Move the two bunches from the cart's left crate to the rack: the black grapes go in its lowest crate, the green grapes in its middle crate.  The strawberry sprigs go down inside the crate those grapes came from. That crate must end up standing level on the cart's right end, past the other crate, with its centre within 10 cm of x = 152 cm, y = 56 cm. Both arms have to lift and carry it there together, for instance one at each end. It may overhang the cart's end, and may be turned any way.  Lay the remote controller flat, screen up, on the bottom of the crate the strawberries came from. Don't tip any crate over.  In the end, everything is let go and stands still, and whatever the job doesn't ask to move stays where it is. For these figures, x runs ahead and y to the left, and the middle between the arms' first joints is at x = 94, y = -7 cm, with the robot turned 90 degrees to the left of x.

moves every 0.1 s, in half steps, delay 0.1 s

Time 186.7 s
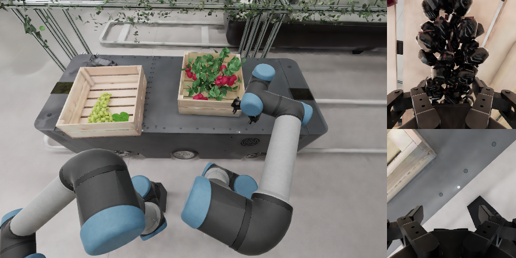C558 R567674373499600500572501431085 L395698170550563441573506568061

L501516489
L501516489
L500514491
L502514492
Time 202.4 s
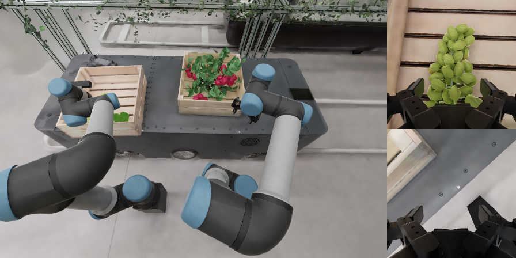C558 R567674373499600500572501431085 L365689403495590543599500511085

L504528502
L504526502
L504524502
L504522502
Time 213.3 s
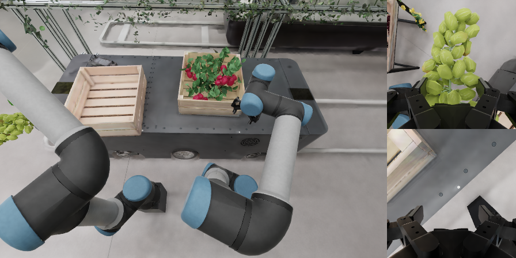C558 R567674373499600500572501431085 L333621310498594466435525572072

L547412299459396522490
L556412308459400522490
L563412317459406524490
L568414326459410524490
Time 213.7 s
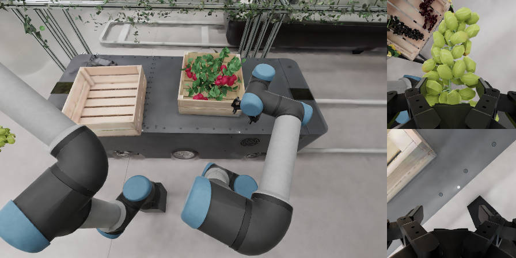C558 R567674373499600500572501431085 L340609283509586450408526528072

L574416335459416524490
L575418345460422525490
L576422357461428523490
L577426369461434523490
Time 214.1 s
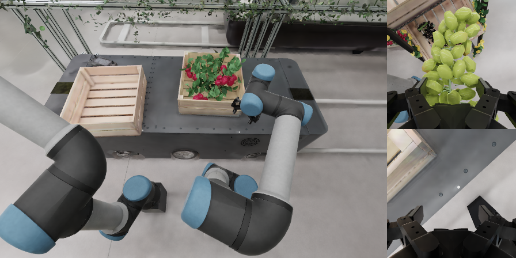C558 R567674373499600500572501431085 L349599264519579441402518492072

L575432381464440522490
L573436394465446520490
L567442404468452517490
L561450417472458515490
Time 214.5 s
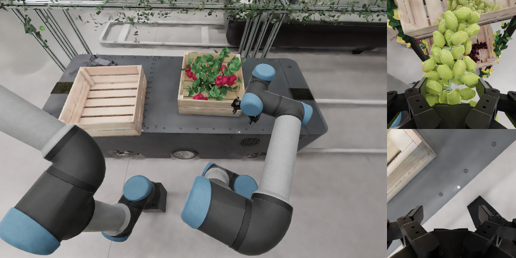C558 R567674373499600500572501431085 L357592252526573436405507470072

L554456431475464514490
L545464444478470511490
L536472456484478510490
L525480470488484505490
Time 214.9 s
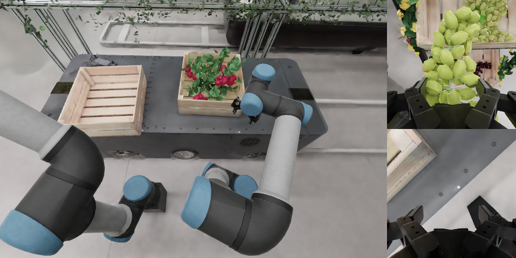C558 R567674373499600500572501431085 L363587244531568433410498456072

L515488481492490503490
L508494488496494500490
L503498495
hold
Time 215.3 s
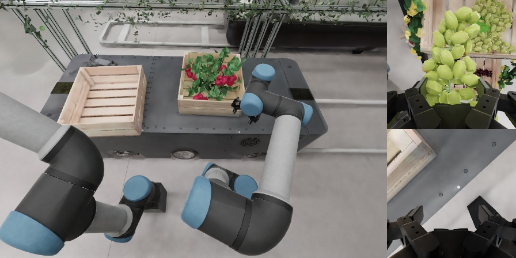C558 R567674373499600500572501431085 L365585242533566433412496453072

hold
hold
hold
hold
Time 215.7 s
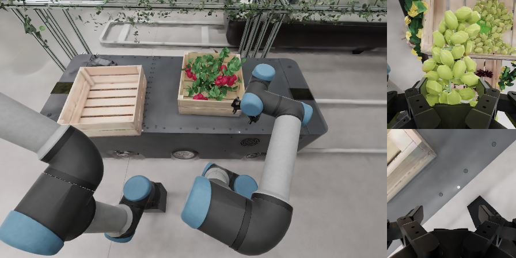C558 R567674373499600500572501431085 L365585242534566433412496452072

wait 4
L504496488
L509494478502502501490
L514492469503504499490
L517490462
L520490456503504499490
L521490455502504496490
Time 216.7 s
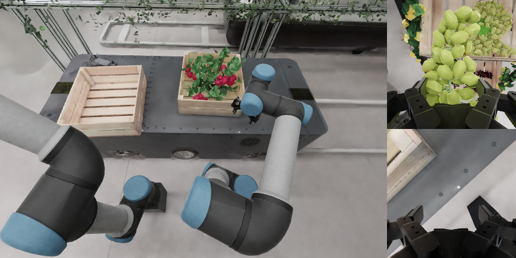C558 R567674373499600500572501431085 L366584238533566433412497453072

L521490455
L519492463502504496490
L519492463
L519490463503504499490
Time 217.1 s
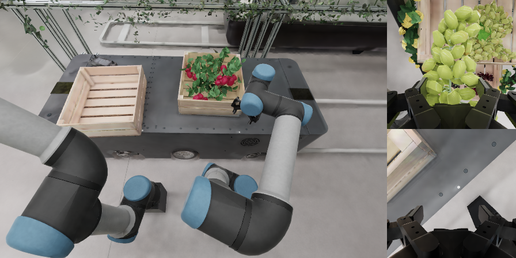C558 R567674373499600500572501431085 L368583233533566433411498455072

L521490459503504499490
L522490457503504499490
L523490456504506497490
L523490456502506496490
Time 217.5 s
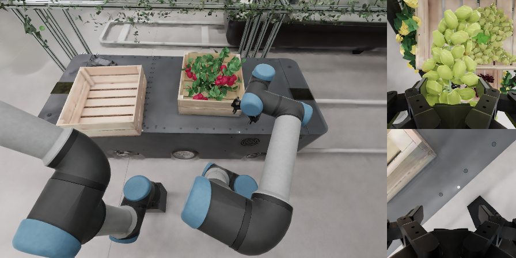C558 R567674373499600500572501431085 L371582228532567433410499456072

L523490456502506496490
L519492463
L519492463
L519492463501502498490
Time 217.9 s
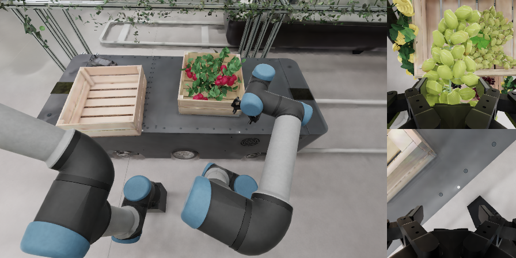C558 R567674373499600500572501431085 L373581223531567433409501458072

L518490460502504496490
L519490458
L520490456
L523490456504504497490
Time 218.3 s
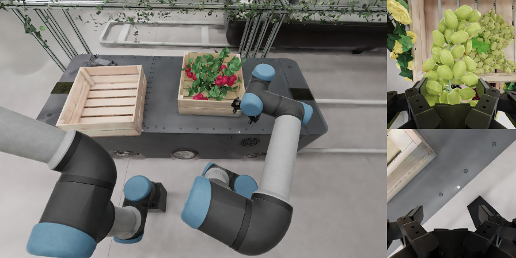C558 R567674373499600500572501431085 L375580218531567433409502460072

L523490456
L519492463
L519490463501504498490
L519490463
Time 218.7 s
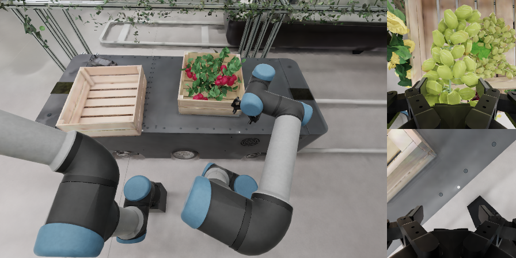C558 R567674373499600500572501431085 L377579213531568433408503461072

L520488461
L521488459497502496490
L524486458
L525486456
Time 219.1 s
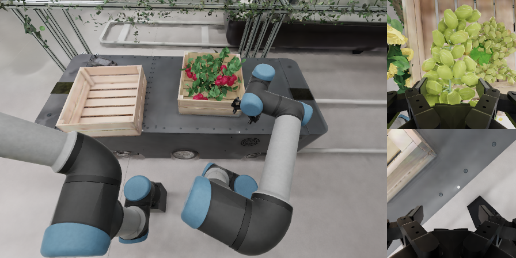C558 R567674373499600500572501431085 L379577209531567432408504462072

L525486456496502498490
L521488464
L521490464496502498490
L521492464495502497490
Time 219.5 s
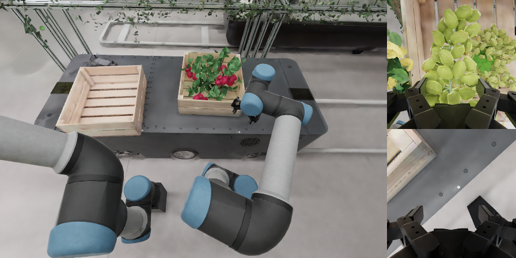C558 R567674373499600500572501431085 L382576204531566431407505462072

L522494462495500497490
L522494457493500496490
L523494456493500496490
L525494456493500496490
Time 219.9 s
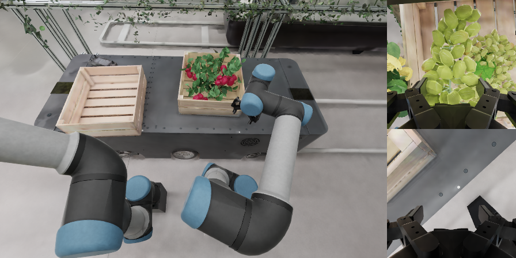C558 R567674373499600500572501431085 L384575199532564430407505462072

L525494456493500496490
L520494465494500499490
L519504467494500499490
L517514471494500499490
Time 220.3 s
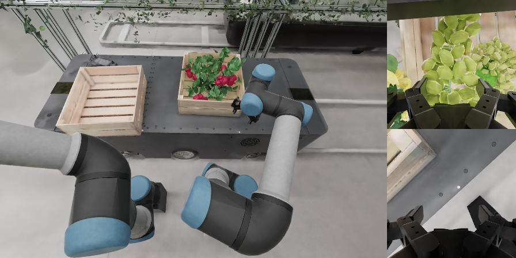C558 R567674373499600500572501431085 L386574194533561428408505462072

L518524469493500496490
L518528469493500496490
L518532469493500496490
L518534469493500496490
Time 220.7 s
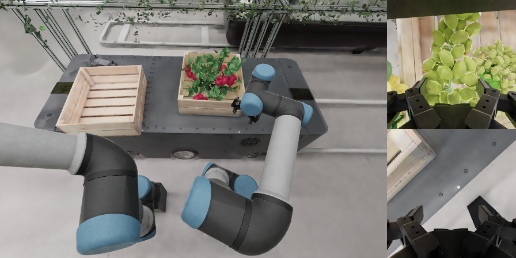C558 R567674373499600500572501431085 L388577191533559426408505462072

L519534467492502498490
L516528474494502499490
L516528474
L515530476
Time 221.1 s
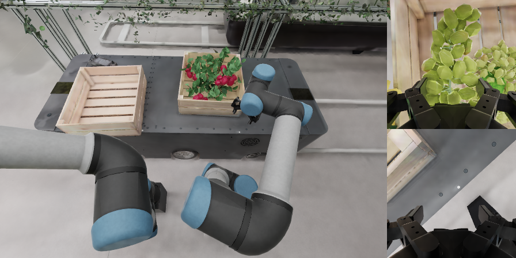C558 R567674373499600500572501431085 L390581187533557425407505463072

L516534474498500499490
L516536474
L516538472
L516538472
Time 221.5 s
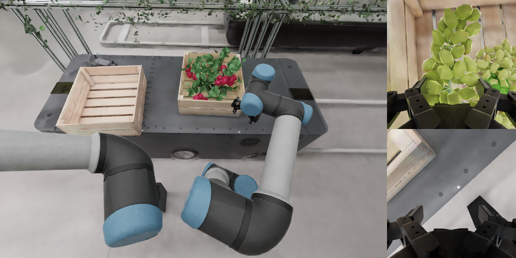C558 R567674373499600500572501431085 L391584184534556424407505463072

L516536474498500499490
L514532478
L513530480
L513528480
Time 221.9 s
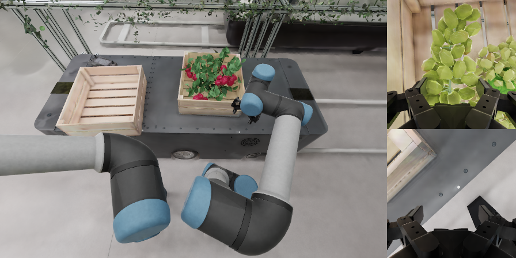C558 R567674373499600500572501431085 L393589181534555424407505463072

L512526481
L512524481
L511524483
L510522485502500501490
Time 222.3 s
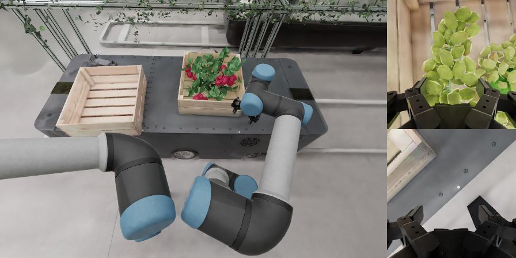C558 R567674373499600500572501431085 L394591178534555424407505463072

L509522487
L507520490
L506520492
L506518492
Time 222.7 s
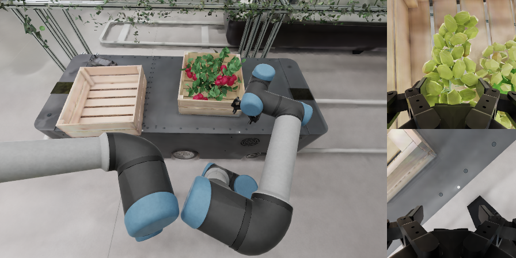C558 R567674373499600500572501431085 L395593177533555424407504463072

L504518493
L504516493
L503516495504500500490
L503514495
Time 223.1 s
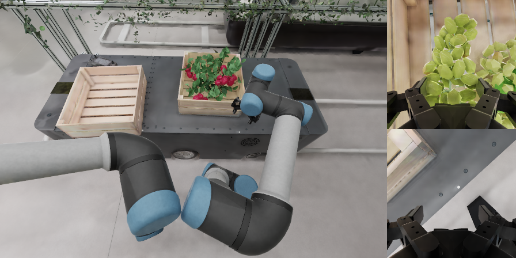C558 R567674373499600500572501431085 L396594176533556424407504462072

L502514496
L502514496
L502514496
L502514496
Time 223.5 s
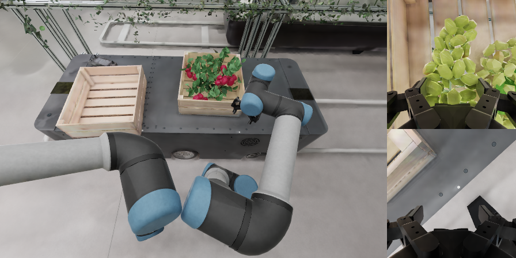C558 R567674373499600500572501431085 L396595175533557425407504462072

L502514496
L502512496
L502512496
L502512496
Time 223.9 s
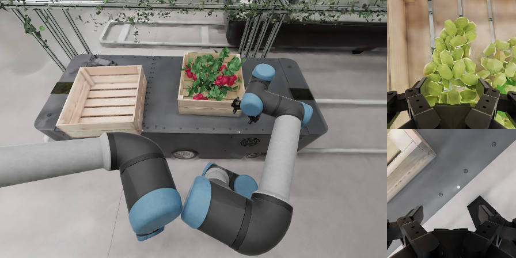C558 R567674373499600500572501431085 L396596174533557425407505462072

L502512496
L502512496
L501510498
L500510500
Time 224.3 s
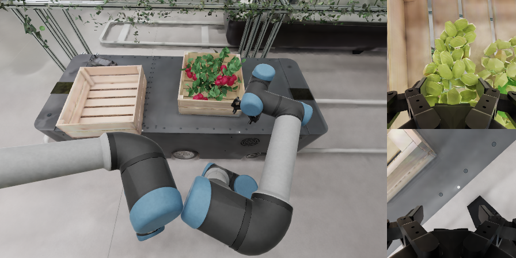C558 R567674373499600500572501431085 L397597174533557425407505462072

L500508500
L499506502
L499506502
L499506502
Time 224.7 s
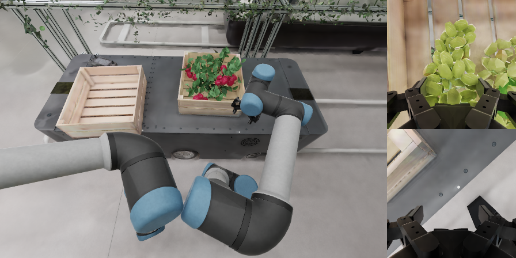C558 R567674373499600500572501431085 L397597174533557425407505462072

L499504502
hold
L499502502502500501514
L499502502502500501513
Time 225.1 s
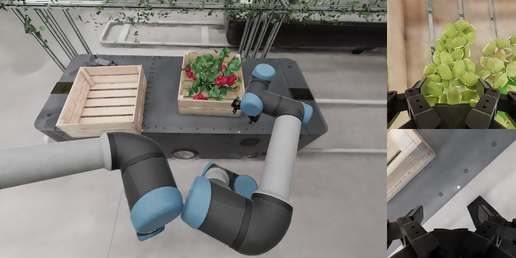C558 R567674373499600500572501431085 L397598174533557425407505463072

L500502500500500500513
L500502500500500500513
L500500500500500500513
hold
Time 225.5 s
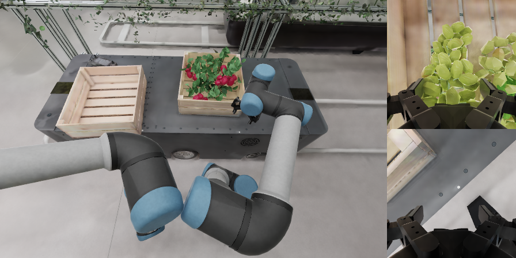C558 R567674373499600500572501431085 L396598174533557425407505463084

hold
hold
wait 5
L495492509
L491488518
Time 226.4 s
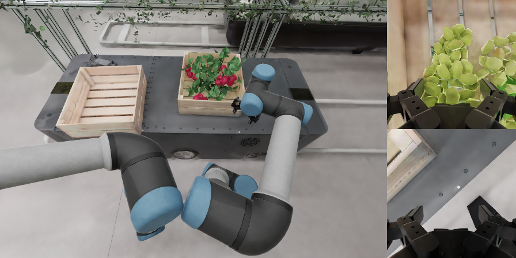C558 R567674373499600500572501431085 L397598174533557425407505463084

L485482528
L483480534
L481480537
L480478539
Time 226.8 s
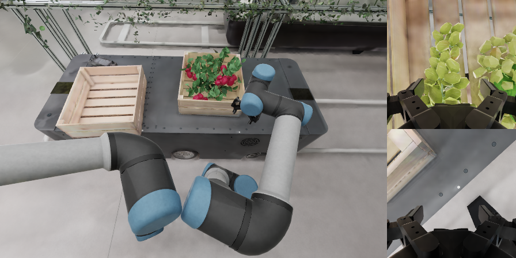C558 R567674373499600500572501431085 L395596177533557425407505462084

L481484533
L481484533
L480484535
L479484536
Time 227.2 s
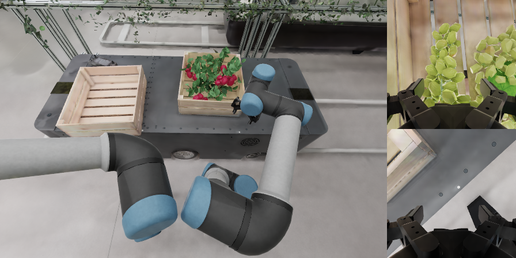C558 R567674373499600500572501431085 L393593181533557425407505462084

L480482539
L479482541
L479482541
L482484536
